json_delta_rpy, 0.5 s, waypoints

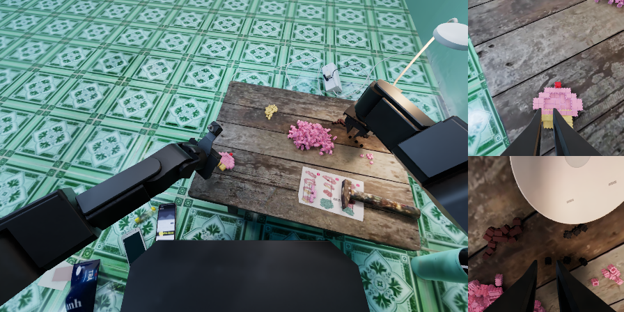R 617 -355 26, 6 -8 -99, -75 -66 1, 21. L 521 77 37, 49 -46 -74, -68 -73 0, 12. Base. Camera 217 24 570, 50 1 -87, 0 -100 0

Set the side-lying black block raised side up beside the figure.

{"right": {"position": {"x": -2.9, "y": -1.5, "z": -11.0}, "rotation": {"roll": -0.7, "pitch": -0.8, "yaw": 0.0}, "grip": 0.22}, "left": {"position": {"x": -5.4, "y": 0.9, "z": -4.2}, "rotation": {"roll": -0.3, "pitch": 0.6, "yaw": -0.6}, "grip": 0.09}}
